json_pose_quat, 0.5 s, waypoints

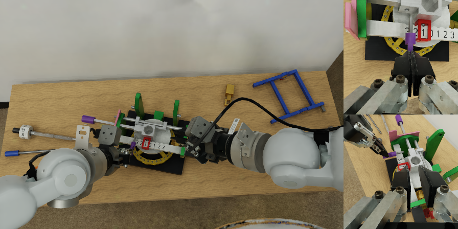R 408 18 467, 41 66 -63, 86 -51 3, 17. L 415 139 352, 41 -34 -85, -25 -93 26, 5. Camera 129 45 1214, 41 -3 -91, -6 -100 0
{"right": {"position": [0.408, 0.018, 0.467], "rotation": [0.204, -0.780, -0.453, -0.380], "gripper": 0.017}, "left": {"position": [0.415, 0.139, 0.352], "rotation": [0.157, 0.956, -0.095, 0.228], "gripper": 0.005}}

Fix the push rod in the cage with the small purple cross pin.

{"right": {"rotation": [0.204, -0.781, -0.453, -0.379], "gripper": 0.018}, "left": {"position": [0.422, 0.137, 0.336], "rotation": [0.157, 0.956, -0.094, 0.230], "gripper": 0.000}}
